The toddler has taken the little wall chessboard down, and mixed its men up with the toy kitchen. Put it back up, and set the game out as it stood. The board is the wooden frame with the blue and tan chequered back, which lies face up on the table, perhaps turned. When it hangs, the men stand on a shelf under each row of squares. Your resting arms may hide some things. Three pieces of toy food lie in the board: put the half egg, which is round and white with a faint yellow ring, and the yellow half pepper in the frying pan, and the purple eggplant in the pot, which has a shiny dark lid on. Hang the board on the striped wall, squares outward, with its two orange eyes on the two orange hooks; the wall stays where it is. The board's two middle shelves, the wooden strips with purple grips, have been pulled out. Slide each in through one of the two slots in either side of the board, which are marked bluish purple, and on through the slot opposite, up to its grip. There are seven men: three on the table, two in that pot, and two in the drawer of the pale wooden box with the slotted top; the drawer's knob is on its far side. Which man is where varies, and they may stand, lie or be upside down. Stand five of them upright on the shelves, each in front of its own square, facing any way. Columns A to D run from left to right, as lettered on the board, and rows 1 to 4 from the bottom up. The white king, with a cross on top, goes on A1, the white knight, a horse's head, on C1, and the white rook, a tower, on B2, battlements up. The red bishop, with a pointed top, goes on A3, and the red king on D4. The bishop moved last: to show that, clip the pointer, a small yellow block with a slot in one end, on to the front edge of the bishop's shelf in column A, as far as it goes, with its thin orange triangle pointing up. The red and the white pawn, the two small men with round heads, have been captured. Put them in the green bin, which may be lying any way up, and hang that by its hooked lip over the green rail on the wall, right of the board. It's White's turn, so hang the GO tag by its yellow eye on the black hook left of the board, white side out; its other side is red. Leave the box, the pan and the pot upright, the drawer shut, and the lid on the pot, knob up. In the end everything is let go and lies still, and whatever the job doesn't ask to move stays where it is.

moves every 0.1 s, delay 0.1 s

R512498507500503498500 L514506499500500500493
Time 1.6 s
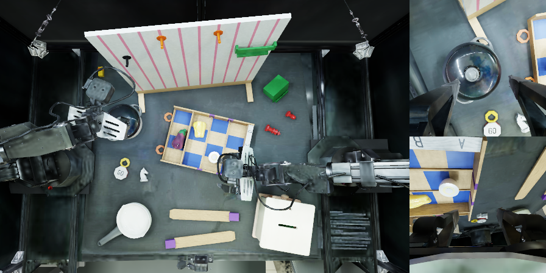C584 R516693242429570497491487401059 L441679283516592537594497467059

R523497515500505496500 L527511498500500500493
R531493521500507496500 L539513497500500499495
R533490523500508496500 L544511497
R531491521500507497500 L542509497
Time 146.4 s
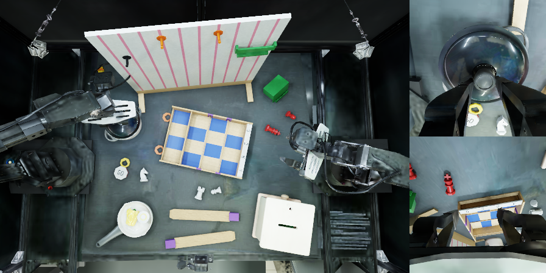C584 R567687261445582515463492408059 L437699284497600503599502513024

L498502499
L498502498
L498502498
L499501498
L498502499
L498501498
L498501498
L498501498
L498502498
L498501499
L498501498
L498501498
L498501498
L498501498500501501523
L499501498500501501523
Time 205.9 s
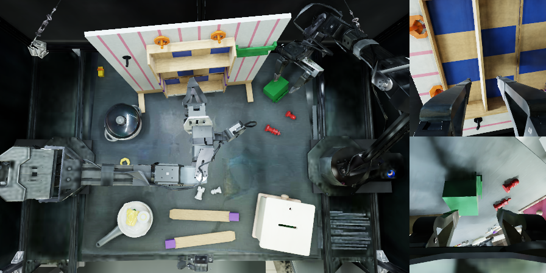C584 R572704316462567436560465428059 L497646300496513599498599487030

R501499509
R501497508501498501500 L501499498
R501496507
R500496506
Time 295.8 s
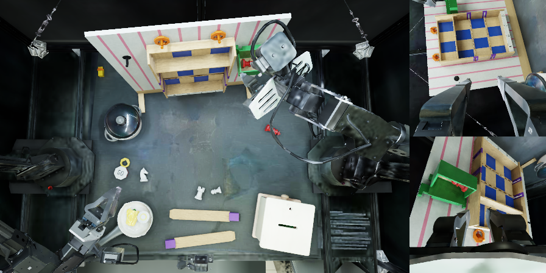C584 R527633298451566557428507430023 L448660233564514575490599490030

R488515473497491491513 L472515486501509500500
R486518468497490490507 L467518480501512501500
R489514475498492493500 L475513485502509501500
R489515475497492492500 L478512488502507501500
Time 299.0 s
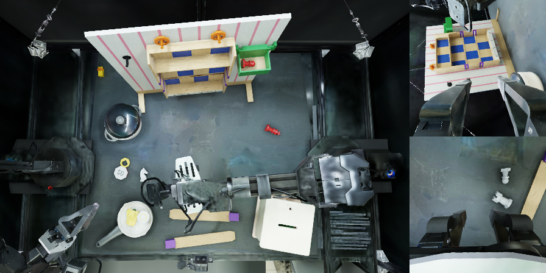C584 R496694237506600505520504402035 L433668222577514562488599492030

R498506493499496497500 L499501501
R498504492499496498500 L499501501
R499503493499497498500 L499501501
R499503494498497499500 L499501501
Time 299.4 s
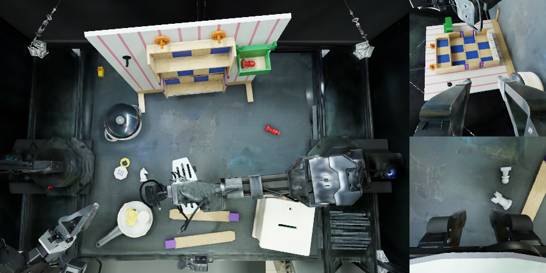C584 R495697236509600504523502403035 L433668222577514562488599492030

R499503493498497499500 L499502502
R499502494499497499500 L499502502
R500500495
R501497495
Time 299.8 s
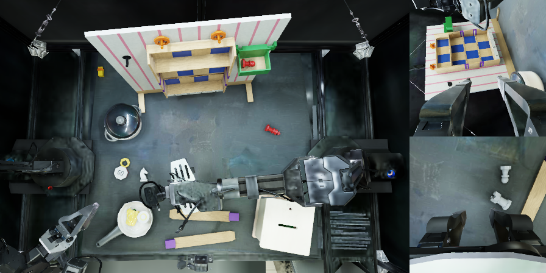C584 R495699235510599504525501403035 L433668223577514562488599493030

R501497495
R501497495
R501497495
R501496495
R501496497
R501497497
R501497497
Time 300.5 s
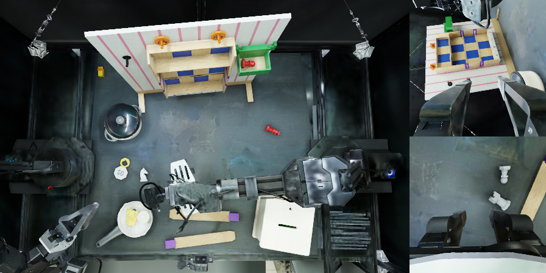C584 R495699234511599504526501403035 L433669223577514562488599493030

R501496498
R501496498
R501496498
R501496498
R501496498
R501496498
R501497498
R501497499
R501497500
R500497500
R500497500
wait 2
R511502494
R521506488
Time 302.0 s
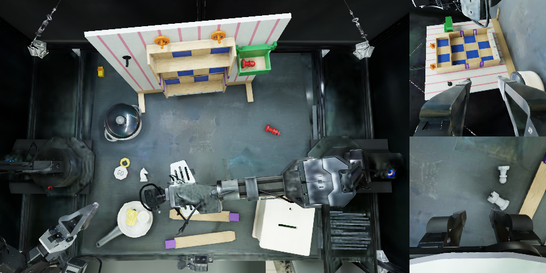C584 R496699234511599503527500404035 L433669223577514562488599493030

R529511482
R532513479499499501500
R532515480
R529517484
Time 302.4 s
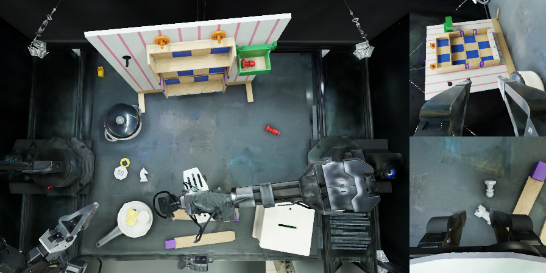C584 R507702227509600503528500404035 L433669223577514562488599493030

R520513490
R512517495
R508520498
R505517500
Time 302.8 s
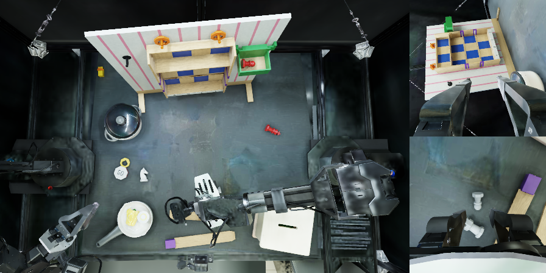C584 R512707225509600502529500404035 L433669223577514562488599493030

R504517499
R503519500
R503520500
R503518500
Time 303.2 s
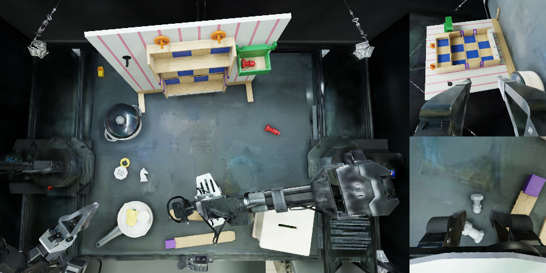C584 R512709224507600502529500404035 L433669223577514562488599493030

R504518501501501497500
R504520501501501497500
R504521501501501497500
R504521501501501497500
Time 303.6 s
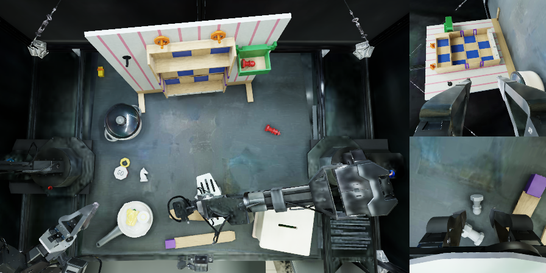C584 R512711224507600502529500404035 L433669223577514562488599493030

R505521501501501497500
R505518501501501497500
R504516501501501497500
R504514501501501497500
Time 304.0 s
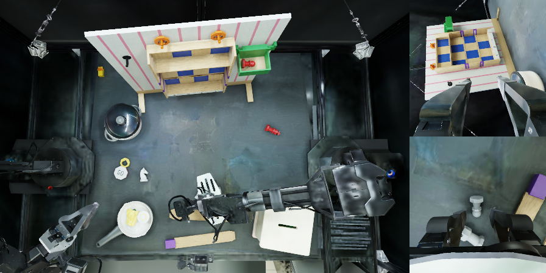C584 R512713224507600502529500404035 L433669223577514562488599493030

R504514502501501497500
R504513501501501497500
R504512501501501497500
R504512501501501497500
R504513501501501497500
R504513501501501497500
R504513502501501497500
R504512501501501497500
R504512501501501497500
R504512501501501497500
R504513501501501497500
R505515501501501497500
R506518502501501496500
R506519502501501497500
R507521502501501497500
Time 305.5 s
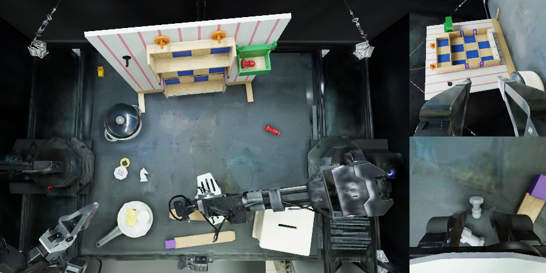C584 R513715224507600502528500404035 L433669223577514562488599493030

R506518502501501497500
R505515501501501497500
R505514501501501497500
R504513502501501497500
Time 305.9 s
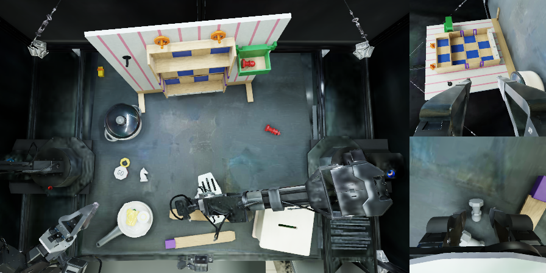C584 R513716224506600502528500404035 L433669223577514562488599493030

R504512501501500497500
R504512501501501497500
R504512501501501497500
R504512501501500497500
R504512501501500497500
R504512501501501497500
R504512501501501497500
R505512501501501497500
R504512501501500497500
R504514501501501497500
R504514501501501497500
R504514502501501497465
R505513501501501497465
R504513501501500497479
R505513501501501496487
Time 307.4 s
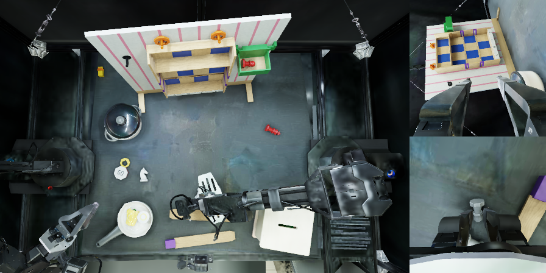C584 R513717224506600502528500404014 L433669223577514562488599493030

R505513501501501496487
R504513501501501497487
R504513501501500497490
R505513501501501497490
R504513501501501497490
R504513501501500497490
R504513502501501497490
R504514501501501497490
R505513501501500497490
R504513501501501497490
R505513501501501497490
R505513501501501497490
R504512501501501497490
R504513501501501497490
R504513501501501497490
R505499501501500497490
R505484501501501497490
R506471506502504500490
R503460512503508505490
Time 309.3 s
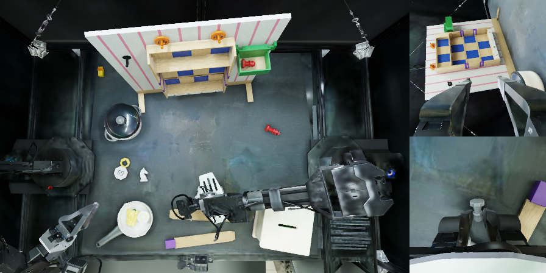C584 R515712225509600503527500404014 L433669223577514562488599493030

R505459521505513510490
R510464529507516511490
R512467536507518512490
R512469539507519512490
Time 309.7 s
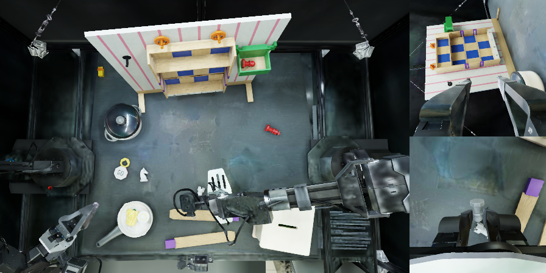C584 R518697232496600509511509401014 L433669223577514562488599493030

R511469540507519513490
R511470540508518512490
R512470541508518512490
R512470542508519512490
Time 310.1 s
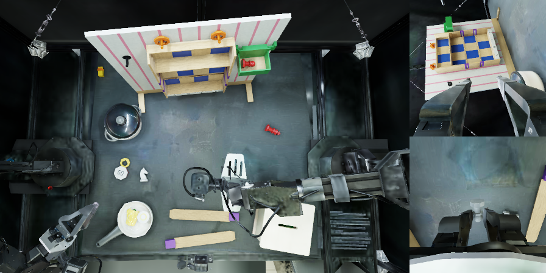C584 R521684244482597519487517402014 L433669223577514562488599493030

R511470543507519512490
R511471544507519512490
R511471545508519512490
R511471545508518512490
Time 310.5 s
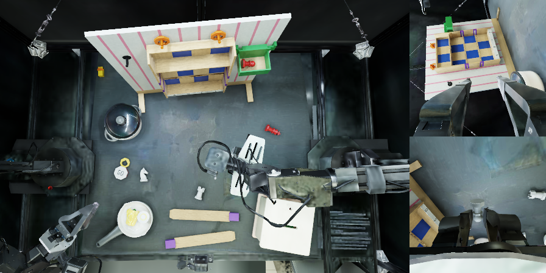C584 R525670258471590531462519409014 L433669223577514562488599493030

R511471546508518511490
R511471547508519511490
R511472549508519511490
R511471549508519511490
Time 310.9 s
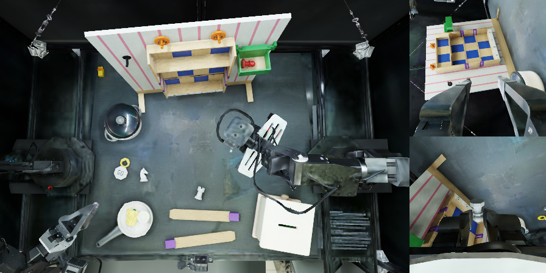C584 R530657273465582545441518421014 L433669223577514562488599493030

R510470551508519511490
R509468552507519512490
R508466553507519513490
R508465553508519513490
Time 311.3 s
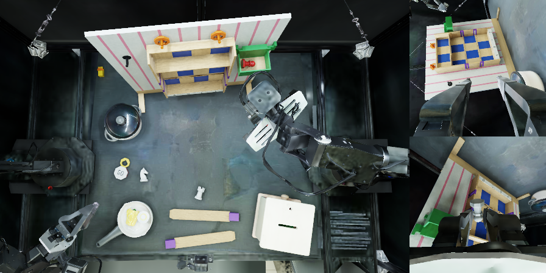C584 R535645289464572559423513437014 L433669223577514562488599493030

R508465554508519513490
R507465555508519513490
R506469551507517511490
R504474546506514509490
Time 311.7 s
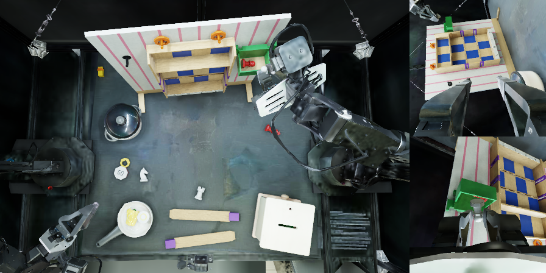C584 R539632306467561572410503456014 L433669223577514562488599493030

R499489531504509504490
R495500518501505501490
R493506510
R492508507
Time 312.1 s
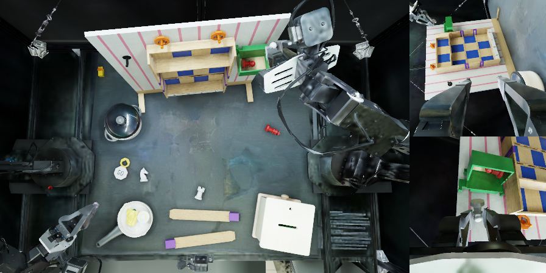C584 R541627312469557576407499463014 L433669223577514562488599493030

R493508507
R493508507
R493508507
R493508507
R495505506
R497503504
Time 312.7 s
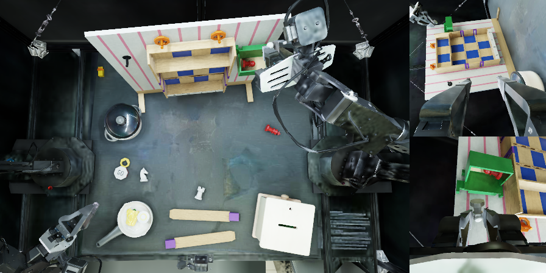C584 R539629313470558576407500463014 L433669223577514562488599493030

R499501503
hold
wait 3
R499509500
R500515500501501500490
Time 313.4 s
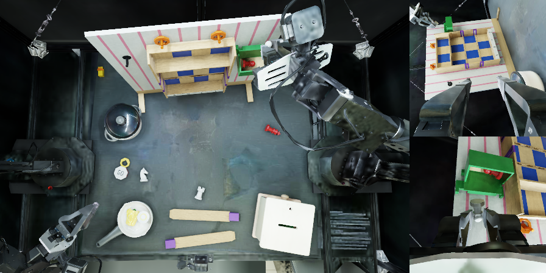C584 R539629314470557576407499464014 L433669223577514562488599493030

R500516500
R500518499
R500519498
R500519498
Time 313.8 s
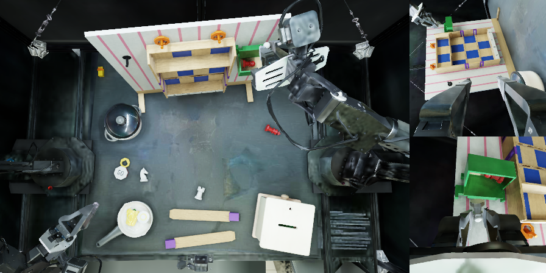C584 R539633314471556577406499465014 L433669223577514562488599493030

R500513497
R501512497
R500513497
R500513497
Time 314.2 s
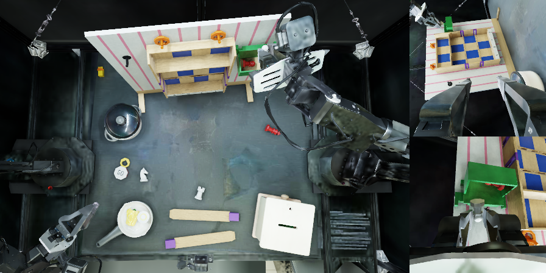C584 R539636314471556578406499465014 L433669223577514562488599493030

R500513497
R500513497
R500510497
R501508497
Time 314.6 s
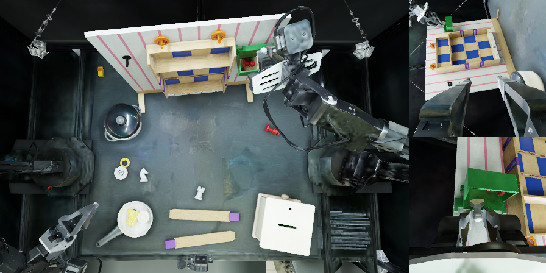C584 R539639314471556578406499465014 L433669223577514562488599493030

R500507497
R500506497
R500507497
R500506497
R500506497
R500506497
R500506497
R500506497
R501505497
R500506497
R500506497
R501507496
R501509495
R500509495499499498514
R500507495499499498511
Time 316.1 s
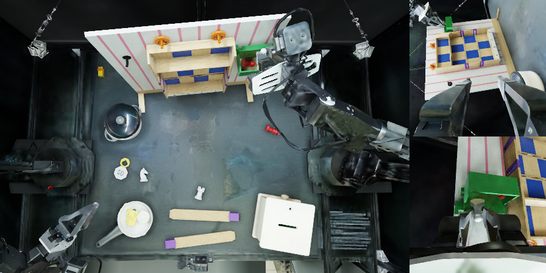C584 R539640314471556578406499466015 L433669223577514562488599493030

R500505495499499499509
R500505495
R500505495
R500506496
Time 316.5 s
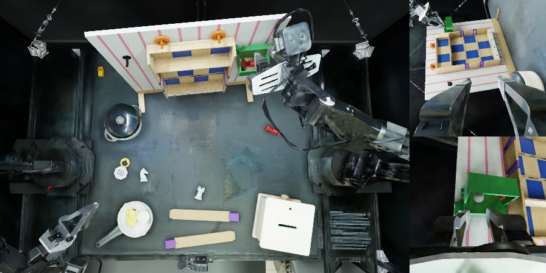C584 R539640314471556578406499466024 L433669223577514562488599493030

R500506496
R500505495
R500506496
R500506496
R500505496
R500506496
R500506496
R500506496
R500505496
R500506496
R500504496
R500503497
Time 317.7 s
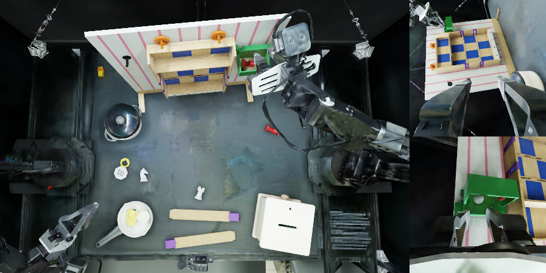C584 R539640314471557577406499465024 L433669223577514562488599493030

R500503497
R500504497
R500503497
R500504497
R500503497
R500504497
R500502497
R500503497
R500503497
R500489497 L503499508499495501510
R500476497 L506499517498490502510
R497470491500497499500 L508499528496484503506
R495471485500495499500 L509499534495480504500
R491489474499492498500 L506500531495480504500
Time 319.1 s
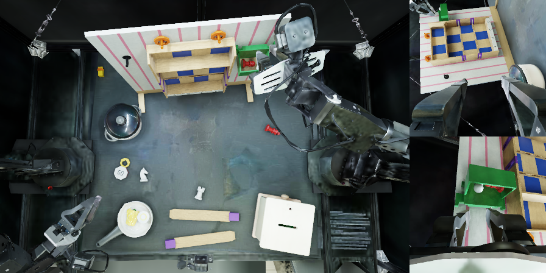C584 R539634312471558576407502463024 L435668231567518573487598488040

R490503467498490498500 L504500525495482503500
R489512464498488498500 L502500520495485502500
R490519463498487497526 L501500519495485502500
R490521463498487497526 L500500518495485502500
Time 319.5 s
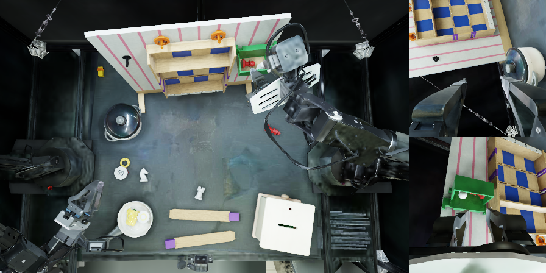C584 R534637301463561570412503452035 L435669240550523583487597481040

R491521463498487496515 L499500518495484502500
R491521463498488496500 L498500516495485502500
R490521463498488497500 L497500516495485502500
R490521463498487497500 L496500515496485501500
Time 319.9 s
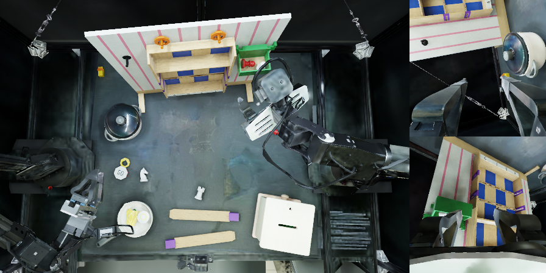C584 R531645288457565563421506439049 L434669246534528590488596475040

R491521464498488497500 L496500514496484501500
R491521464498488497500 L495500512495484501500
R491521463498488497500 L494500512495484501500
R490523463497488496500 L494500511495484500500
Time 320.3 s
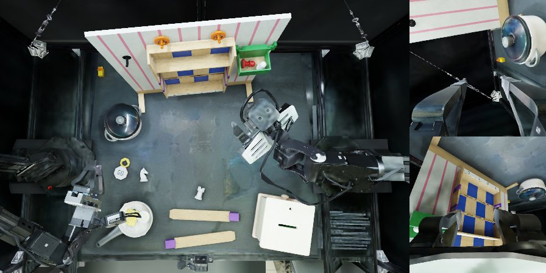C584 R527652276450567555431507428049 L431670252516532593492595469040

R489525463497488496500 L493501510496484500500
R490526464497488495500 L493501509496484500500
R490525463498488496500 L493500507496484499500
R490526463498488495500 L493500506496484499500
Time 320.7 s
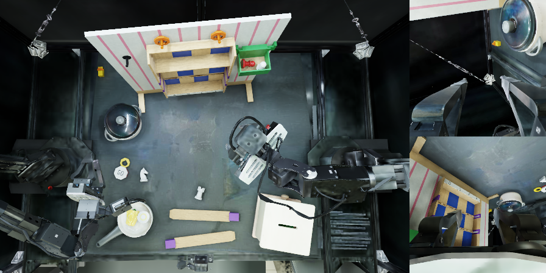C584 R523659263446571545442507419049 L428670255499536593497593464040

R490526463498488495500 L493500506496484499500
R490526463498488495500 L492500505496484499500
R491525463498487495500 L492501504496484499500
R491526463498487495500 L492501503496484500500
